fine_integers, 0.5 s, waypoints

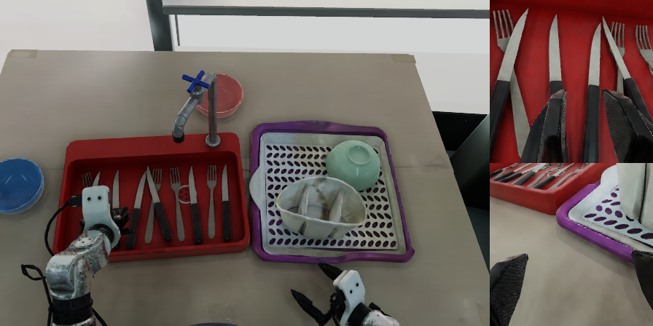R 249 -180 52, 68 67 -29, 65 -74 -17, 82. L 395 211 75, 78 -6 -62, 5 -99 16, 28. Camera 12 2 885, 52 -6 -85, -3 -100 6
24886,-18013,5208,-20625,-6393,-14237,8200,39508,21106,7505,27191,1760,12963,2816

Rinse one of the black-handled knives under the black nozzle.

24886,-18013,5209,-20625,-6393,-14237,8200,40536,22302,6027,29080,1653,12012,2778
